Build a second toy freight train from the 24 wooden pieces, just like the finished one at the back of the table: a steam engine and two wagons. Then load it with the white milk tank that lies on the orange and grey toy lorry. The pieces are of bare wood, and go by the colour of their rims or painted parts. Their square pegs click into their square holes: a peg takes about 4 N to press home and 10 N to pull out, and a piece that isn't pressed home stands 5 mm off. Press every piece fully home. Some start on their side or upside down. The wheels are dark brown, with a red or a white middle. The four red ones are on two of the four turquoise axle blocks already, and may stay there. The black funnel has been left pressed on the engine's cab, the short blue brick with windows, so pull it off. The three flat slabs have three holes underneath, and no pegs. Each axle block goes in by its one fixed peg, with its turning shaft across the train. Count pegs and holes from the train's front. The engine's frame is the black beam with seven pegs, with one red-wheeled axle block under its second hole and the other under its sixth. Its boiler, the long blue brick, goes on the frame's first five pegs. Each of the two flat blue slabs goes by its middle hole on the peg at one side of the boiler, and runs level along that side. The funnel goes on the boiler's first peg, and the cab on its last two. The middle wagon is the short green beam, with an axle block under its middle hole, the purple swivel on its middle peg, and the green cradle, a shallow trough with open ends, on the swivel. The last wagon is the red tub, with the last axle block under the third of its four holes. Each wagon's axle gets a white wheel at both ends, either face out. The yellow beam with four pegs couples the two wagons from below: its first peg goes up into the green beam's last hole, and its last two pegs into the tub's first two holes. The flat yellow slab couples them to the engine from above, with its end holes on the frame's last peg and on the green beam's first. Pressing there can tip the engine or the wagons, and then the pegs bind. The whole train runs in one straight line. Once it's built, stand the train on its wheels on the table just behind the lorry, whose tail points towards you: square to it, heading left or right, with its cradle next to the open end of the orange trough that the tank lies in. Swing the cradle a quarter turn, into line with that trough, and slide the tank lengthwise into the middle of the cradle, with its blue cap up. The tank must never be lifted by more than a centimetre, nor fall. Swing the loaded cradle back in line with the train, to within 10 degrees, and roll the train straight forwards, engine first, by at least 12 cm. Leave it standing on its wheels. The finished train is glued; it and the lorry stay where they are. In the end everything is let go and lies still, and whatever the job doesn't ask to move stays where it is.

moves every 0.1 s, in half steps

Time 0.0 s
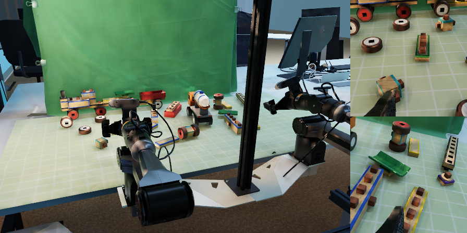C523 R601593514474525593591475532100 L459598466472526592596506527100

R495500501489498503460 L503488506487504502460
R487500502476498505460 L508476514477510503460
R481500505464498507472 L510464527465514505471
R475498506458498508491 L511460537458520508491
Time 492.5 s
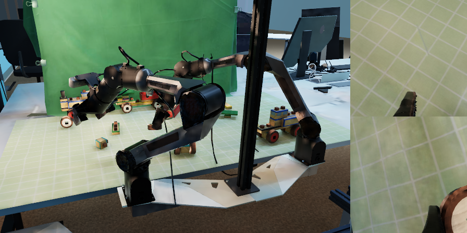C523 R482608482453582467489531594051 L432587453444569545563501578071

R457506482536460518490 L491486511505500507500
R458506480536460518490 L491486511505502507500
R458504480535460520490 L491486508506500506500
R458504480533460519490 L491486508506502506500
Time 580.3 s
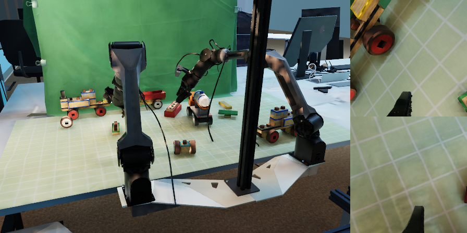C523 R505603555443582507505495600072 L438608537475568569574559469078

L440494532531486479500
L452494530527490481500
L444492525530488480500
L436490523530486480500
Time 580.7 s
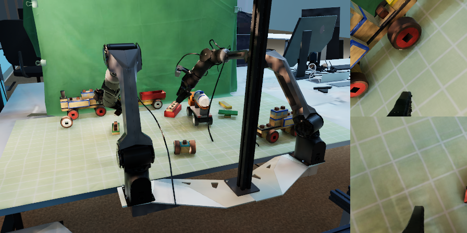C523 R505603555443582507505495600072 L428608539475561575581555482078

L446490522529490482500
L438490515531488479500
L433488512533488480500
L443488511529490482500
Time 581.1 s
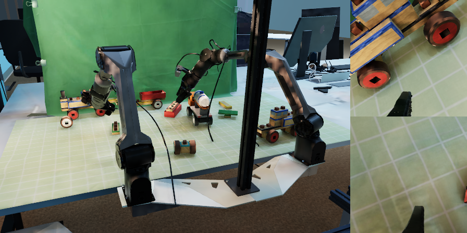C523 R505603555443582507505495600072 L416608540473553580587548498078

L439486506532490481500
L434486501533490480500
L444486500532494481500
L440486493532494481500
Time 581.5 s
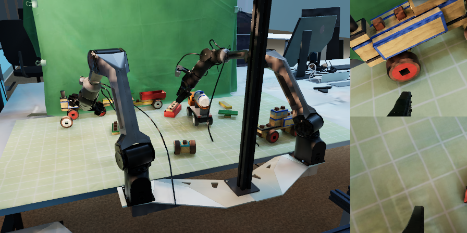C523 R505603555443582507505495600072 L404607539470544585591539512078

L437484489534494481500
L444484488532496481500
L444486481533496480500
L442488476534496478500
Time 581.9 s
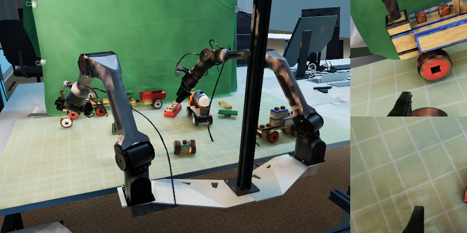C523 R505603555443582507505495600072 L392606535468534588593528523078

L450490478532496481500
L459516479528498479500
L472536481525502477500
L480546483521504475500
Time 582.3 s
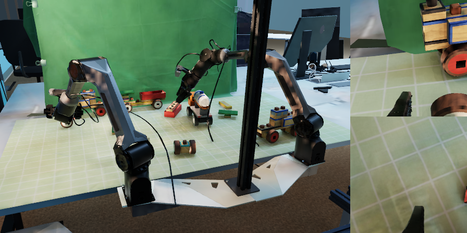C523 R505603555443582507505495600072 L384610530468527591595514529078

L489532491517504482500
L503526499513506486500
L513522505508506491500
L517522507507508492500
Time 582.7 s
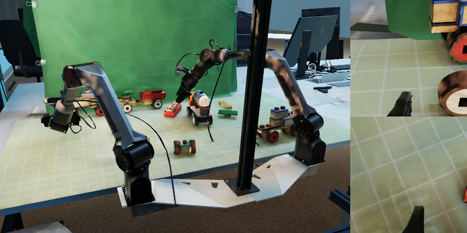C523 R505603555443582507505495600072 L382616528469526591595507530078

L517522507507506492500
L517518507507506492500
L515516506507506492500
L515514506506506494500
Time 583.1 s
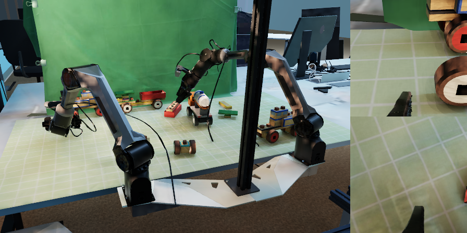C523 R505603555443582507505495600072 L383620528471527592596504529078

L515514506506506494500
L515512506506506494500
L512506507507506495500
L512500507506506497500
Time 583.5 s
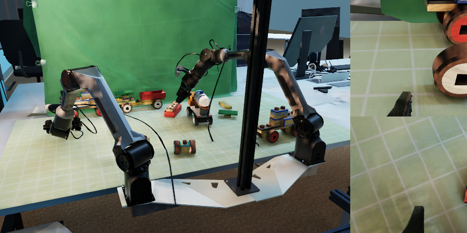C523 R505603555443582507505495600072 L384623528472528592596502529078

L510496506506504497500
L510494506508504498500
L510494506508504498500
L510494506508504498500
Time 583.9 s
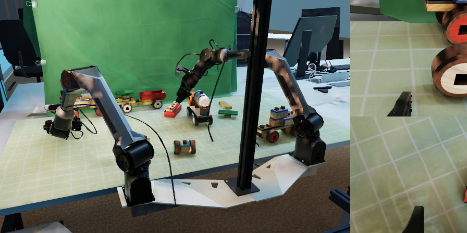C523 R505603555443582507505495600072 L384623528472528592596502528078

L509494505505504499500
L509494505505504499500
L509496505505504499500
L507496504
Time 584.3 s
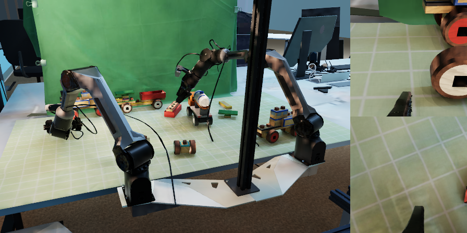C523 R505603555443582507505495600072 L384622528472527592596502528078

L507498504
L507498504
L507498504
L507496504
L507496504
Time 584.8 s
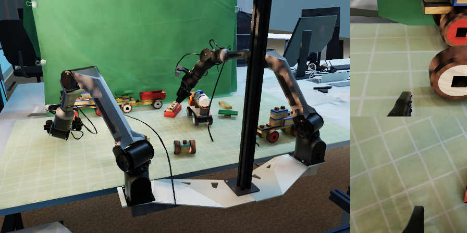C523 R505603555443582507505495600072 L384622528473526593596501528078

L505496503
L505498503
L505498503
L505498503
L505498503
L503498502
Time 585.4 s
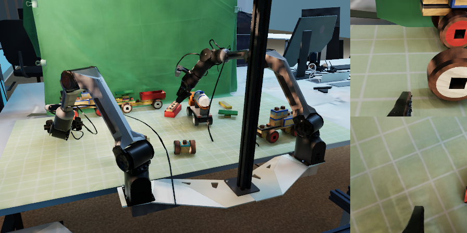C523 R505603555443582507505495600072 L385622529474526593596501527078

hold
hold
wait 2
L497504517
L494506531
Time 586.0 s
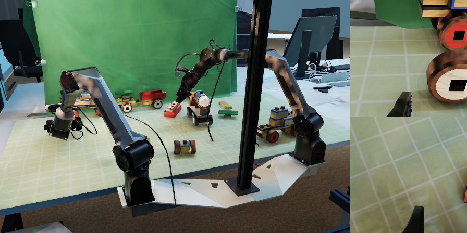C523 R505603555443582507505495600072 L384622530474525593596501527078

L492510537
L496510530
L495512525
L492512521
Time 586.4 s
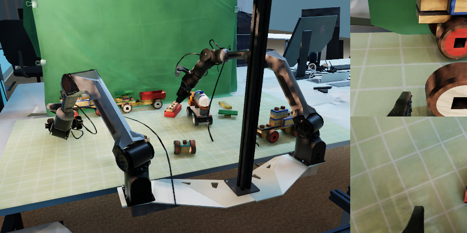C523 R505603555443582507505495600072 L384623535475524594597501525078

L492512518
L492512518
L494510515
L494510515
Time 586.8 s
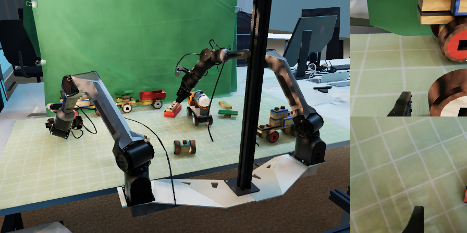C523 R505603555443582507505495600072 L383623537475524594597501525078

L494510515
L495508513
L496508507
L496506502
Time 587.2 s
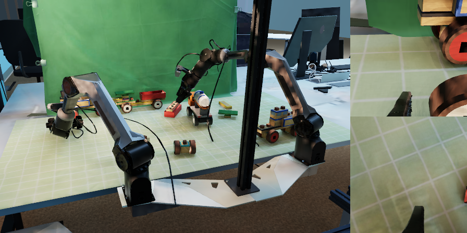C523 R505603555443582507505495600072 L382624539475524594597501525078

L497506501
L497506501
L497506501
L497506501
L497506501
L497506501
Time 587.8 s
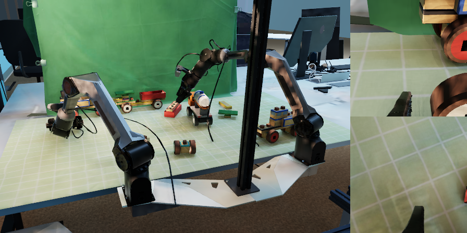C523 R505603555443582507505495600072 L382624539474525593596501526078

hold
hold
L500500500500500500462
L500500500500500500462
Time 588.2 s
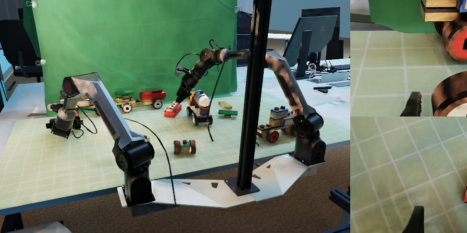C523 R505603555443582507505495600072 L382625539474525593596501527058

L500500500500500500475
L500500500500500500489
L500498500500500500489
L500498500500500500489
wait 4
L502476501
L502452501
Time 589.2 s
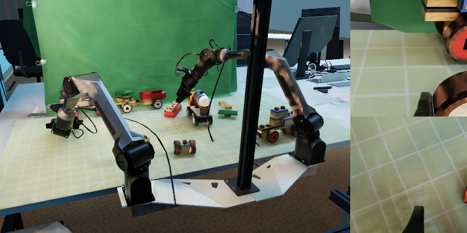C523 R505603555443582507505495600072 L382624539473526593596500528051

L514442508491502511490
L527444513485506521490
L544462519475508532490
L554480518469508537490
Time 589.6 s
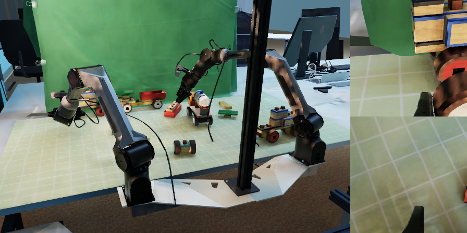C523 R505603555443582507505495600072 L385615542472530591596512525051

L561490515467510541490
L560490512467510541490
L559488506466510538490
L561486503466510538490
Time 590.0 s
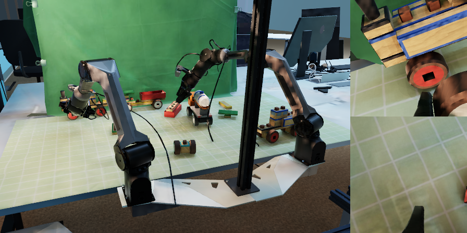C523 R505603555443582507505495600072 L395613545470540587592537515051

L562488497466512538490
L564490493464514537490
L567492488465516535490
L569492485464518534490
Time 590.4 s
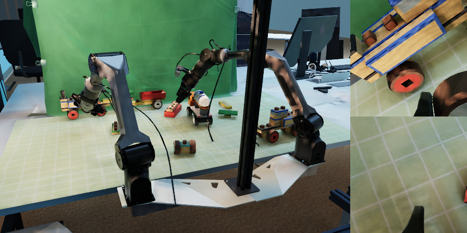C523 R505603555443582507505495600072 L405610545468550581583556498051

L572494480465520533490
L572494475463522532490
L571496470464522530490
L571496465464524530490
